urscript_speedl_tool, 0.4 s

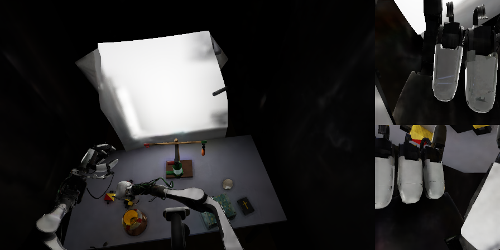R -370 1150 426, -13 87 -47, 96 0 -26, 66, tips 41 113 69, 43 20 77, 27 72 3, 40 72 -13, 54 69 -27. L -371 801 509, 96 -4 29, -29 -23 93, 39, tips 29 -96 68, 27 -31 71, 28 -67 7, 43 -64 -4, 59 -60 -15. Camera 1175, -2 76 65, 100 3 0

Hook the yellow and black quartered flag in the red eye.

speedl(in_tool([0.009, -0.001, 0.016, 0.00, 0.00, 0.00]), a=5) # right
rq_move(58) # right
set_thumb([0.000, 0.000, 0.000]) # right
set_index([0.000, 0.000, 0.000]) # right
set_middle([0.000, 0.000, 0.000]) # right
set_ring([0.000, 0.000, 0.000]) # right
set_little([0.000, 0.000, 0.000]) # right
speedl(in_tool([0.000, 0.000, 0.000, 0.00, 0.00, 0.00]), a=5) # left
rq_move(132) # left
set_thumb([0.000, 0.000, 0.000]) # left
set_index([0.000, 0.000, 0.000]) # left
set_middle([0.000, 0.000, 0.000]) # left
set_ring([0.000, 0.000, 0.000]) # left
set_little([0.000, 0.000, 0.000]) # left
